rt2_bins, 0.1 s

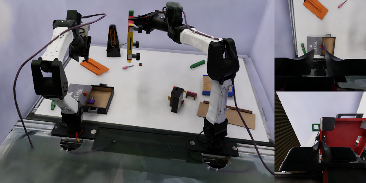R 330 92 407, 33 95 2, -9 5 -99, 6. L 245 318 239, 62 2 -78, 3 -100 0, 40. Camera -714 -79 863, 77 11 -63, 14 -99 0

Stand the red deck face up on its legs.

0 134 118 130 131 128 132 255 128 128 128 128 128 128 142
